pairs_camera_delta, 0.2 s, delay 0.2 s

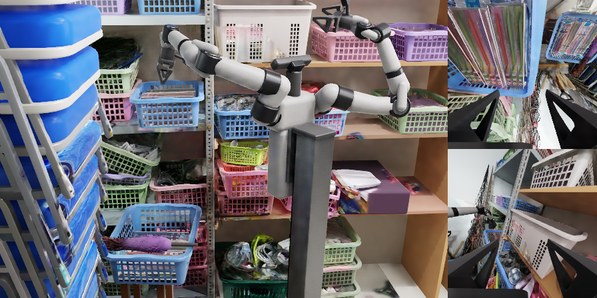R 381 -531 1879, -85 -35 39, 52 -57 64, 89. L -255 -300 2015, -21 88 42, 4 44 -90, 84. Base. Camera 1061, 0 -94 -34

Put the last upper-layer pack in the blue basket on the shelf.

R: position x=+0 y=+0 z=+0 rotation rx=+0.0 ry=+0.1 rz=+0.0 | L: position x=+6 y=-27 z=-45 rotation rx=+0.3 ry=+0.8 rz=+0.4 grip=+6 | base forward=+0 left=+0 turn_left=+0.1
